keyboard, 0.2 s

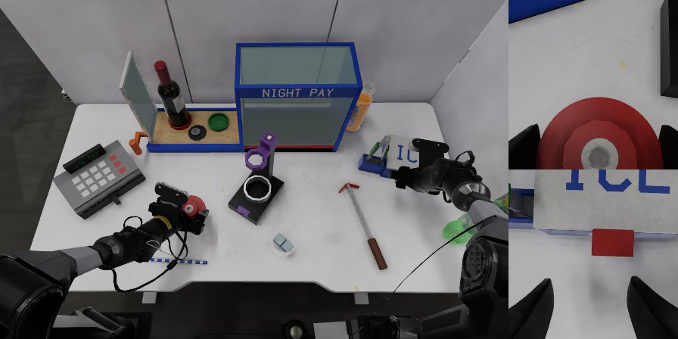R 399 761 364, 8 92 38, 97 1 -22, 52. L -176 785 303, 30 71 63, 91 -1 -42, 82. Camera 855, -1 88 47, 100 1 0

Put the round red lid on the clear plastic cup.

R> a42 r9 s23 k1 q5 L> d42 r17 s28 i2 e8 l2 x6
